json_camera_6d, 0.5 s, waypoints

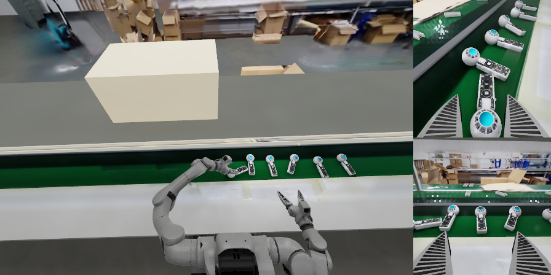R 528 352 1123, 1 -49 87, 100 -3 -3, 119. L 209 230 1331, 66 18 73, 45 68 -58, 83. Camera 1270, -3 -63 -78
{"right": {"position": [0.528, 0.352, 1.123], "rotation": [-0.036, -0.870, -0.492, 0.999, -0.027, -0.026], "gripper": 0.119}, "left": {"position": [0.209, 0.230, 1.331], "rotation": [0.597, -0.711, -0.373, 0.450, 0.681, -0.578], "gripper": 0.083}}

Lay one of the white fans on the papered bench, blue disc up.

{"right": {"position": [0.532, 0.352, 1.123], "rotation": [-0.036, -0.869, -0.493, 0.999, -0.027, -0.025], "gripper": 0.119}, "left": {"position": [0.218, 0.228, 1.340], "rotation": [0.614, -0.689, -0.384, 0.421, 0.698, -0.579], "gripper": 0.084}}
